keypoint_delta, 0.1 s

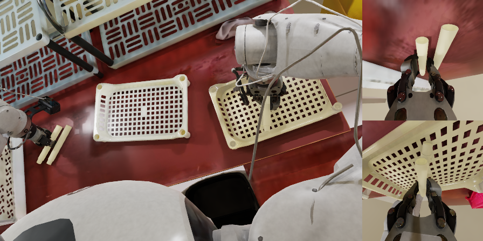R -11 811 225, -1 98 -19, 100 0 -6, 18. L -725 849 152, -9 98 -16, 87 0 -49, 19. Camera 862, -29 93 22, 96 29 0

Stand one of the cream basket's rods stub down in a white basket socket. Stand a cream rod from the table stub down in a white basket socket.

R500457500518501500481501502 L500471498484499510517499491
